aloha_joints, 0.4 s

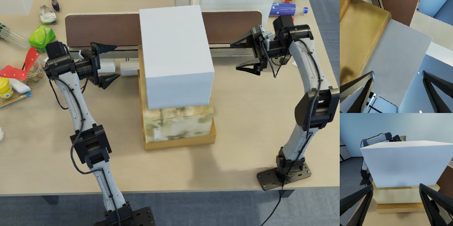R joints -9 95 102 -83 -81 -76, 327 -196 368, 20 97 -15, 98 -20 -2, 97. L joints 7 119 133 -81 75 -48, 434 200 358, 22 -95 -24, 44 -12 89, 98. Camera -350 255 1276, 50 -16 -85, -30 -95 0
[0.119, 2.082, 2.329, -1.411, 1.308, -0.837, 1.00, -0.163, 1.665, 1.772, -1.454, -1.419, -1.323, 0.99]

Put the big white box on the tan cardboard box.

[0.119, 2.076, 2.309, -1.417, 1.315, -0.831, 1.00, -0.162, 1.697, 1.809, -1.448, -1.432, -1.343, 1.00]
